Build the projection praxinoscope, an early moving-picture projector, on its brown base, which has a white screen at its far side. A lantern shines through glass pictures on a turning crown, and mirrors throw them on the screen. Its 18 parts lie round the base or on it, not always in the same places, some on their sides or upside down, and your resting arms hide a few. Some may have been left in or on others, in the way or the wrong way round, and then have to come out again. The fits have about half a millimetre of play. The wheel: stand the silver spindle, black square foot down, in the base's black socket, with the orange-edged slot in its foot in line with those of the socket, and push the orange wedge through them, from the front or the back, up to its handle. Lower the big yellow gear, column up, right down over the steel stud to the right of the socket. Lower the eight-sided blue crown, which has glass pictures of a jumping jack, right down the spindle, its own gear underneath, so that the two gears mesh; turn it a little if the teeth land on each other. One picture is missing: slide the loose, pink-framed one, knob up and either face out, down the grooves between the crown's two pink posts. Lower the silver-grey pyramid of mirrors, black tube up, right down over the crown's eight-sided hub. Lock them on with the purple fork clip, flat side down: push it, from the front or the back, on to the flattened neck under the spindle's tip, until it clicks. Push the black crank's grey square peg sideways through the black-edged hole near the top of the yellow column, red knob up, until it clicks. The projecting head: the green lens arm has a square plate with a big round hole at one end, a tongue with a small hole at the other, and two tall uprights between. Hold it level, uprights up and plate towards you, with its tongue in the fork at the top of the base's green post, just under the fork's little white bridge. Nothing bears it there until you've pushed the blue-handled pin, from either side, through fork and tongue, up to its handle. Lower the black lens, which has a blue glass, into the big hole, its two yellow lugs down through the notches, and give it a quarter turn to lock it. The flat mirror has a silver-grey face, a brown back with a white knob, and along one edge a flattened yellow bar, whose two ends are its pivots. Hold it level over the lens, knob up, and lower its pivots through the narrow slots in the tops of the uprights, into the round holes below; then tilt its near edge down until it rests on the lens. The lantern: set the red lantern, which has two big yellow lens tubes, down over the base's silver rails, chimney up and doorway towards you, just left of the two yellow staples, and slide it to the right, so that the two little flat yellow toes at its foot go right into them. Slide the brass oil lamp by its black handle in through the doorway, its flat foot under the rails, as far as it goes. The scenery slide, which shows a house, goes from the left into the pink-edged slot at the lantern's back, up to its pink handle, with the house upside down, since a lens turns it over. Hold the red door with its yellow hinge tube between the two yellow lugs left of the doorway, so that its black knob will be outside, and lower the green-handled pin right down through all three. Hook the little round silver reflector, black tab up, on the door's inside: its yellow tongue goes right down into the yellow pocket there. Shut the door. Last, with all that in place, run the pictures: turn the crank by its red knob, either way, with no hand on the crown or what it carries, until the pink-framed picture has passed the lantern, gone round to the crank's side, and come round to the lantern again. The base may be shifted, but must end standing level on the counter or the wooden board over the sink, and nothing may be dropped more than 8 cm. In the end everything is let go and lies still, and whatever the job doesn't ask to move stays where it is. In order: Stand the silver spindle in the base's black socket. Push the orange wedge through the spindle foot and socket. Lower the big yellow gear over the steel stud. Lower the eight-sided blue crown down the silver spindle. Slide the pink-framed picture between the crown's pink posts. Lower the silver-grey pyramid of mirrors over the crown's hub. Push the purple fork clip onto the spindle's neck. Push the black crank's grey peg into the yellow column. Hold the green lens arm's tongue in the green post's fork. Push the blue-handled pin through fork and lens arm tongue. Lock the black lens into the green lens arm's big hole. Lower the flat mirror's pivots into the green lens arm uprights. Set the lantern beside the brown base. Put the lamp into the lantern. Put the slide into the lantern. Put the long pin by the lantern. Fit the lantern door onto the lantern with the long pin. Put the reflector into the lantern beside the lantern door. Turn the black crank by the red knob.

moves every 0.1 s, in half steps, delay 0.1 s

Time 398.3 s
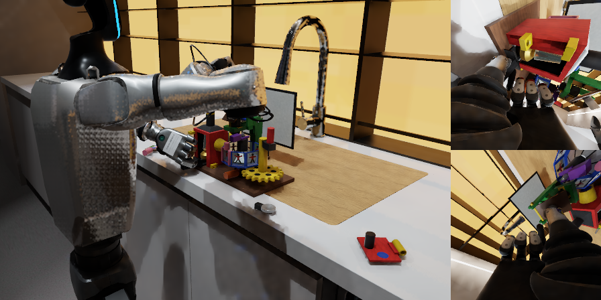C519 R501537470552571548510551414025e503519392 L474583484552571548566503425014e400537490

L512500510502500498490
L512500510
L512500512e514496506
L512500510e516494505
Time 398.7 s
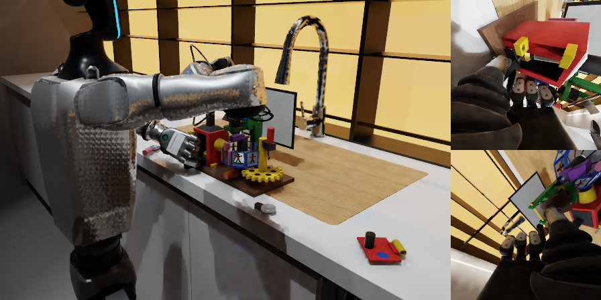C519 R501537470552571548510551414025e503519392 L476584486552571548566503425014e401538490

L508502506
L500500500
L500500500
hold
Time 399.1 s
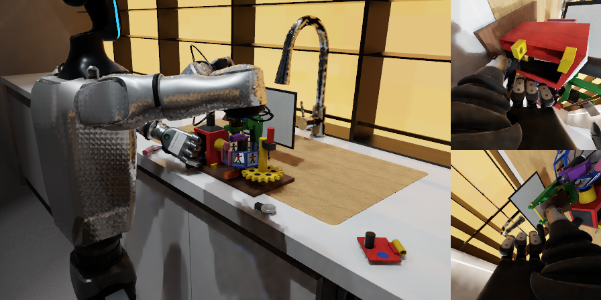C519 R501537470552571548510551414025e503519392 L477584487552571548565503424014e403537491

hold
hold
L500500502500500502516
L500500502500500502516
L500500502500500500509
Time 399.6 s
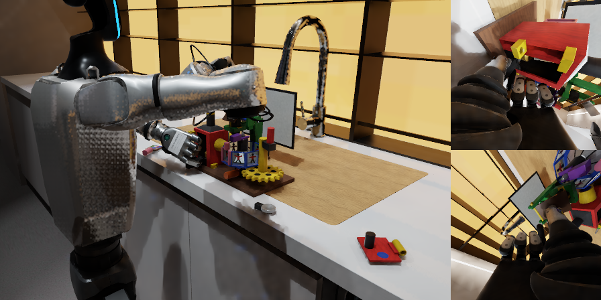C519 R501537470552571548510551414025e503519392 L477584487552571548565503424017e403537491

hold
L502498502
hold
hold
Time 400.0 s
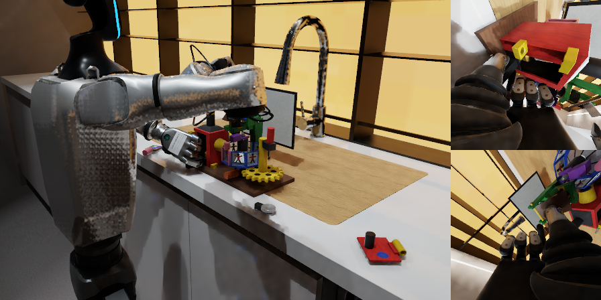C519 R501537470552571548510551414025e503519392 L477584487552571547565503424022e403537491

L498496498
L494492496
L490486490
L486480488
L481474483
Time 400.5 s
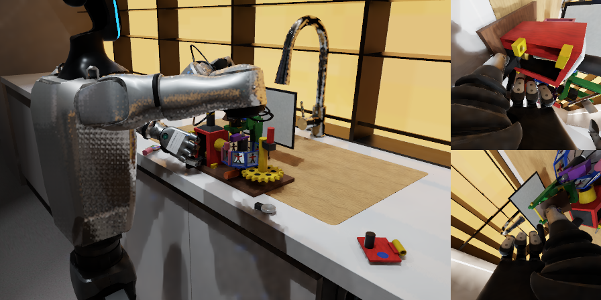C519 R501537470552571548510551414025e503519392 L475582486553570548565503424022e401535491

L479470479
L487478482
L496490490
hold
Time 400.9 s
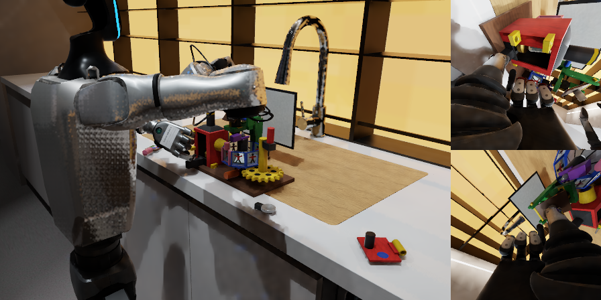C519 R501537470552571548510551414025e503519392 L473578483553570547565502424022e398532490

hold
hold
L482488511498492506500
L469478521494484510500
L451476534493476516500
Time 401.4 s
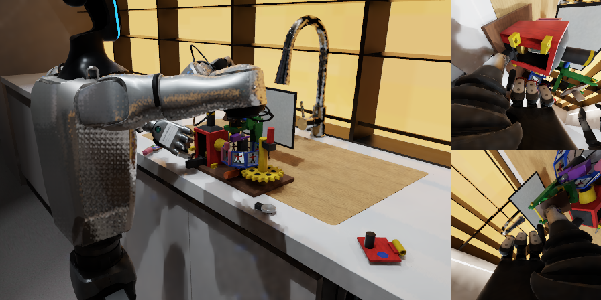C519 R501537470552571548510551414025e503519392 L470576486549572550569504427022e396530489

L443480536493472518500
L457488526494480514500
L457500526492480512500
L449510536494478512500
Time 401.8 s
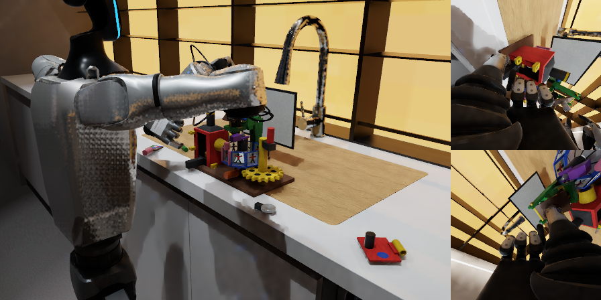C519 R501537470552571548510551414025e503519392 L463573491536577553577508437022e390524486

L447512538494478512500
L443518536492478512500
L437522538488474514500
L445522534490476512500
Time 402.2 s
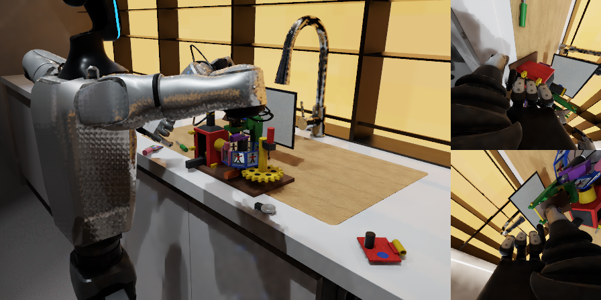C519 R501537470552571548510551414025e503519392 L454574497524580555584512447022e387521483

L449518528490476510500
L451514526490478510500
L453512526490478510500
L467512517492484508500
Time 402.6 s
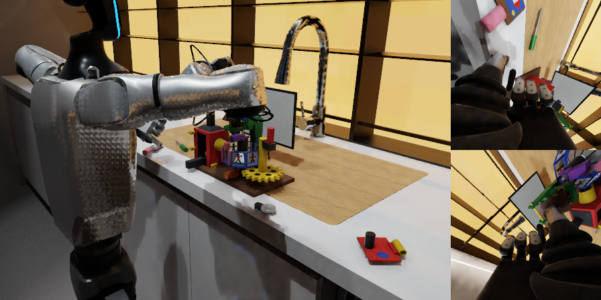C519 R501537470552571548510551414025e503519392 L446576502512584554590514458022e384518481

L471512515494486508500
L474510515496488508500
L473510517498488510500
L476510515498488508500
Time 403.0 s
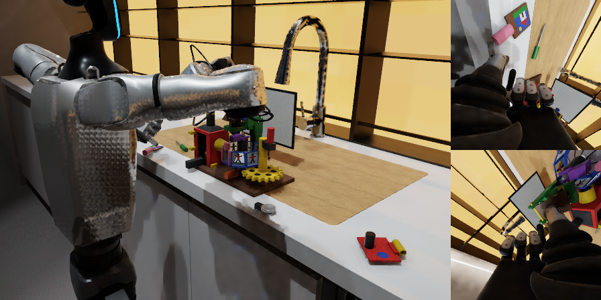C519 R501537470552571548510551414025e503519392 L442577504505585552592517464022e384517480

L478508515500488508500
L478508515500488506500
L476508515498490508500
L478508513498492506500
